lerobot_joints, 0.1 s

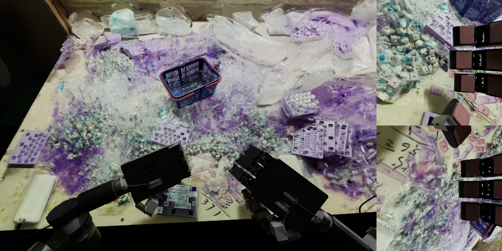R joints 98 -61 -131 -80 -5 -36 7, 327 -180 105, 1 85 -53, 99 5 11, 36, tips -23 92 161, -34 129 158, -38 149 132, -36 167 106. L joints 73 92 120 42 -129 -51 -17, 378 43 51, -25 -66 -70, -92 39 -4, 18, tips -18 -100 155, -33 -119 139, -41 -134 111, -39 -153 86. Camera 215 1 619, 53 -3 -85, -3 -100 2
{"right_j1.pos": 98.4, "right_j2.pos": -61.5, "right_j3.pos": -130.6, "right_j4.pos": -79.7, "right_j5.pos": -5.2, "right_j6.pos": -36.5, "right_j7.pos": 7.2, "right_grip.pos": 31, "right_thumb_x.pos": -22.7, "right_thumb_y.pos": 92.0, "right_thumb_z.pos": 160.9, "right_index_x.pos": -33.8, "right_index_y.pos": 129.2, "right_index_z.pos": 157.6, "right_middle_x.pos": -38.4, "right_middle_y.pos": 148.6, "right_middle_z.pos": 132.4, "right_ring_x.pos": -35.9, "right_ring_y.pos": 166.9, "right_ring_z.pos": 105.9, "left_j1.pos": 72.7, "left_j2.pos": 91.7, "left_j3.pos": 119.7, "left_j4.pos": 42.2, "left_j5.pos": -129.0, "left_j6.pos": -51.3, "left_j7.pos": -17.2, "left_grip.pos": 15, "left_thumb_x.pos": -17.9, "left_thumb_y.pos": -100.3, "left_thumb_z.pos": 154.6, "left_index_x.pos": -32.9, "left_index_y.pos": -119.3, "left_index_z.pos": 139.1, "left_middle_x.pos": -41.0, "left_middle_y.pos": -133.7, "left_middle_z.pos": 111.4, "left_ring_x.pos": -39.2, "left_ring_y.pos": -152.8, "left_ring_z.pos": 86.3}

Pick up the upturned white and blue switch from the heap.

{"right_j1.pos": 98.4, "right_j2.pos": -61.5, "right_j3.pos": -130.6, "right_j4.pos": -79.7, "right_j5.pos": -5.2, "right_j6.pos": -36.5, "right_j7.pos": 7.2, "right_grip.pos": 30, "right_thumb_x.pos": -22.4, "right_thumb_y.pos": 92.1, "right_thumb_z.pos": 160.9, "right_index_x.pos": -33.7, "right_index_y.pos": 129.1, "right_index_z.pos": 157.6, "right_middle_x.pos": -38.5, "right_middle_y.pos": 148.3, "right_middle_z.pos": 132.2, "right_ring_x.pos": -35.9, "right_ring_y.pos": 166.9, "right_ring_z.pos": 105.9, "left_j1.pos": 74.5, "left_j2.pos": 92.4, "left_j3.pos": 119.1, "left_j4.pos": 43.2, "left_j5.pos": -129.1, "left_j6.pos": -50.3, "left_j7.pos": -15.3, "left_grip.pos": 14, "left_thumb_x.pos": -18.0, "left_thumb_y.pos": -100.1, "left_thumb_z.pos": 155.1, "left_index_x.pos": -33.6, "left_index_y.pos": -119.4, "left_index_z.pos": 139.2, "left_middle_x.pos": -40.9, "left_middle_y.pos": -134.4, "left_middle_z.pos": 111.9, "left_ring_x.pos": -39.1, "left_ring_y.pos": -153.2, "left_ring_z.pos": 86.6}
